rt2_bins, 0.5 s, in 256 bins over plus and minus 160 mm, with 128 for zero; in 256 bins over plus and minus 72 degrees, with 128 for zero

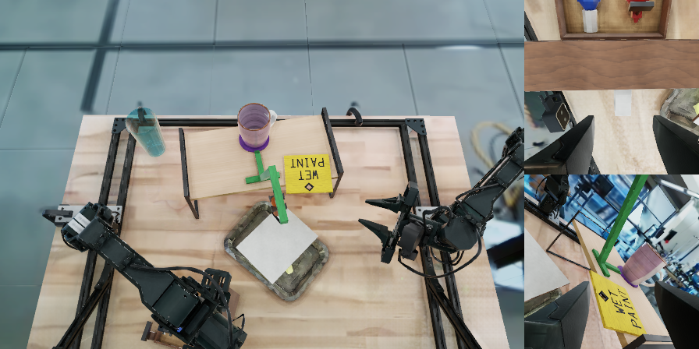R -14 -222 240, 36 93 -5, 69 -23 69, 44. L -246 106 206, -3 -17 -99, 98 -22 1, 39. Camera -312 4 1072, 43 1 -91, 1 -100 -1

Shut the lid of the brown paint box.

0 150 124 121 123 108 139 118 128 128 128 128 128 128 131
